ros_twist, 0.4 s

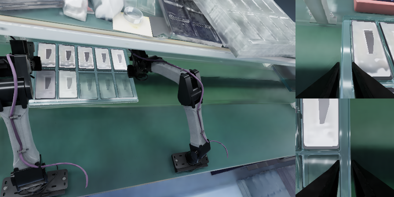R 526 -113 27, 43 3 -90, 4 -100 -2, 28. L 569 398 24, 71 -2 -70, 4 -100 7, 27. Camera -114 212 825, 47 -39 -79, -20 -92 33

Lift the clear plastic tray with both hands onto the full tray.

right_twist: {linear: {x: -0.031, y: 0.000, z: 0.126}, angular: {x: 0.04, y: -0.10, z: 0.00}}
right_gripper: {position: 0.037}
left_twist: {linear: {x: -0.033, y: -0.003, z: 0.125}, angular: {x: 0.02, y: -0.10, z: 0.00}}
left_gripper: {position: 0.038}
